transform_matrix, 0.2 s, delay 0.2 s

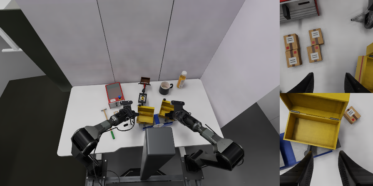R 269 -215 182, 45 -5 -89, -15 -99 -2, 34. L 301 94 146, 40 1 -92, 1 -100 0, 40. Camera -127 34 1072, 55 -3 -84, -5 -100 0
right matrix: 0.883 -0.148 0.445 0.269 -0.141 -0.989 -0.049 -0.215 0.448 -0.019 -0.894 0.182; gripper: 0.034
left matrix: 0.917 0.011 0.399 0.301 0.009 -1.000 0.007 0.094 0.400 -0.003 -0.917 0.146; gripper: 0.040

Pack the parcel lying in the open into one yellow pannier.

right matrix: 0.894 0.049 0.445 0.236 0.024 -0.998 0.060 -0.256 0.447 -0.043 -0.893 0.146; gripper: 0.037
left matrix: 0.916 0.168 0.365 0.322 0.158 -0.986 0.058 0.128 0.370 0.005 -0.929 0.089; gripper: 0.045
